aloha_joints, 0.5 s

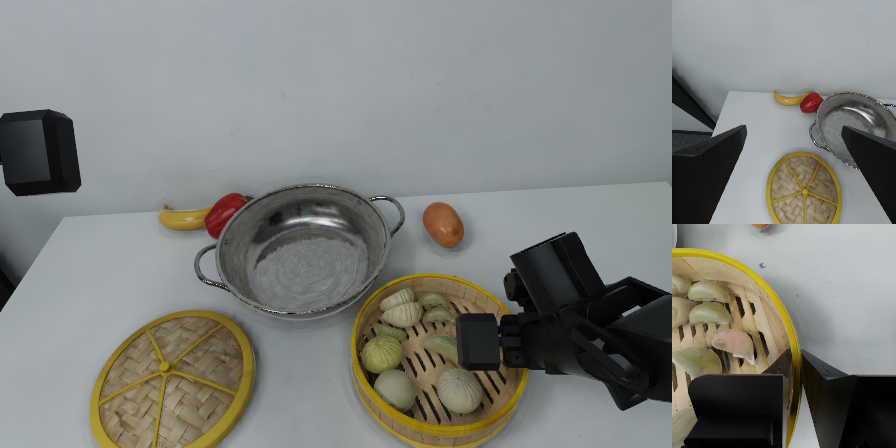R joints 22 83 35 -11 10 23, 305 -203 47, 53 3 -85, -4 -100 -6, 5. L joints 1 73 83 -50 -1 0, 357 306 335, 76 3 -65, 3 -100 -1, 86. Camera 35 3 549, 71 3 -70, -3 -100 -8
[0.017, 1.271, 1.447, -0.874, -0.018, 0.001, 1.00, 0.384, 1.457, 0.609, -0.190, 0.177, 0.400, 0.05]

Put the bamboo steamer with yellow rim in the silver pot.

[0.017, 1.271, 1.447, -0.874, -0.018, 0.001, 1.00, 0.355, 1.383, 0.646, -0.285, 0.130, 0.384, 0.00]
